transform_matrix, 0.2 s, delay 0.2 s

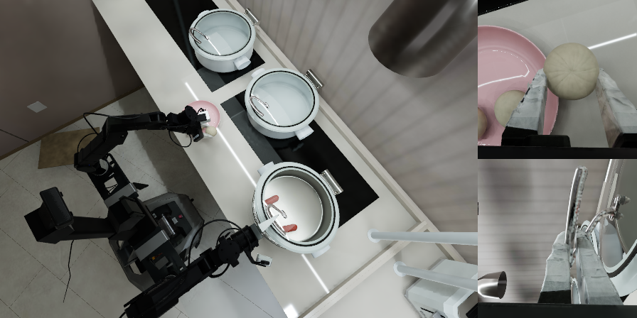R 480 -375 279, 99 -10 -6, -6 0 -100, 9. L 528 85 79, 62 -24 -75, -37 -93 0, 42. Camera 371 -336 1009, 19 24 -95, 79 -61 0
right matrix: -0.100 -0.063 0.993 0.480 -0.995 -0.003 -0.100 -0.375 0.009 -0.998 -0.063 0.279; gripper: 0.009
left matrix: 0.696 -0.367 0.617 0.528 -0.278 -0.930 -0.241 0.085 0.662 -0.004 -0.749 0.079; gripper: 0.042

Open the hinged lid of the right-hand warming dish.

right matrix: -0.107 0.066 0.992 0.491 -0.994 -0.013 -0.106 -0.378 0.006 -0.998 0.067 0.354; gripper: 0.000
left matrix: 0.679 -0.414 0.606 0.520 -0.313 -0.910 -0.272 0.067 0.664 -0.005 -0.748 0.077; gripper: 0.035
